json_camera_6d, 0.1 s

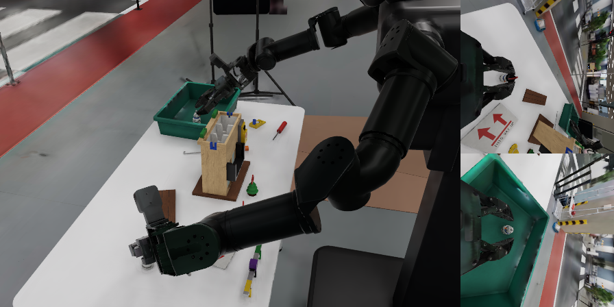R -128 -168 1707, -76 62 23, -18 -53 83, 50. L -208 220 1062, -38 16 91, 87 -27 41, 20. Camera 837, 0 -84 -54
{"right": {"position": [-0.128, -0.168, 1.707], "rotation": [-0.630, -0.587, -0.508, -0.180, -0.526, 0.831], "gripper": 0.050}, "left": {"position": [-0.208, 0.220, 1.062], "rotation": [-0.311, -0.950, 0.038, 0.871, -0.269, 0.411], "gripper": 0.020}}

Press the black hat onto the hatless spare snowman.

{"right": {"position": [-0.128, -0.168, 1.707], "rotation": [-0.630, -0.587, -0.509, -0.180, -0.527, 0.831], "gripper": 0.050}, "left": {"position": [-0.206, 0.221, 1.064], "rotation": [-0.310, -0.950, 0.038, 0.872, -0.269, 0.408], "gripper": 0.010}}
